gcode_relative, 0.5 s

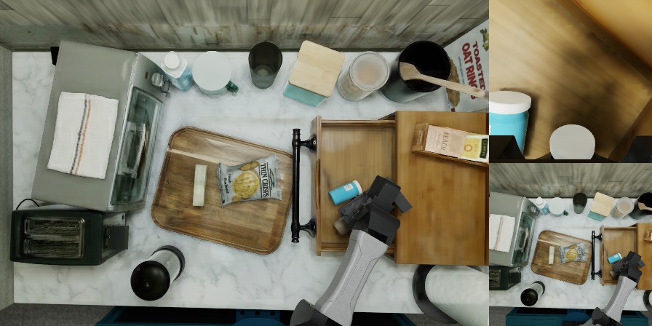R 388 -245 70, -4 -25 -97, -80 -57 18, 39. Camera 510 38 1059, 4 1 -100, 1 -100 -1

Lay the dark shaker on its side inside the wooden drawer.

G91 G1 X0.2 Y-0.3 Z0.4 A0.0 B-0.1 C0.0 S29.1
